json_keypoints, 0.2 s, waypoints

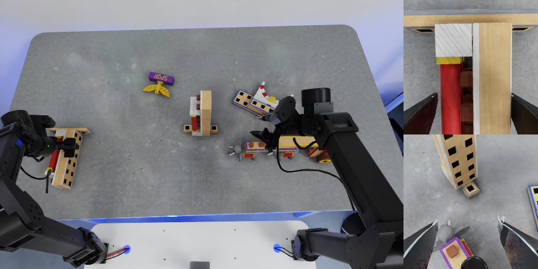R 331 -176 173, 33 66 -68, 83 -54 -11, 58. L 312 453 52, 27 0 -96, -3 -100 -1, 69. Camera 5 -8 847, 41 0 -91, -1 -100 0
{"right": {"points": [291.3, -254.4, 253.7, 298.8, -154.4, 177.0, 364.1, -196.8, 168.1]}, "left": {"points": [279.6, 453.4, 168.0, 310.5, 408.6, 52.1, 313.0, 497.6, 52.6]}}

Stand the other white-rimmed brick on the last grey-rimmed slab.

{"right": {"points": [276.5, -253.2, 280.6, 275.9, -148.4, 203.9, 359.2, -201.7, 194.8]}, "left": {"points": [279.6, 453.4, 168.0, 311.1, 429.3, 52.3, 312.4, 477.0, 52.5]}}
